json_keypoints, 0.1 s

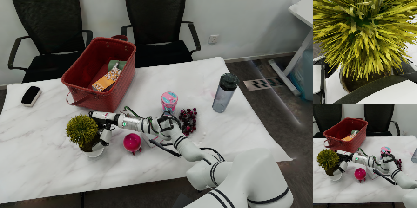R 551 15 104, 15 86 -48, 97 -22 -8, 76, tips 47 38 153, 46 140 164, 17 89 88, 0 92 82, -18 95 79. Camera 117 220 849, 31 -53 -79, -86 -51 0
{"arm": {"points": [532.0, -88.6, 161.5, 504.1, 25.6, 108.0, 597.0, 4.5, 100.0], "thumb": [46.6, 37.8, 152.8], "index": [45.6, 139.8, 164.1], "middle": [17.2, 88.7, 87.7], "ring": [-0.1, 91.8, 82.0], "little": [-18.3, 95.2, 78.6]}}

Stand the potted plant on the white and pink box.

{"arm": {"points": [532.2, -88.1, 160.9, 524.7, 21.2, 105.2, 575.5, 9.7, 100.5], "thumb": [44.8, 52.7, 153.7], "index": [42.0, 124.5, 163.4]}}
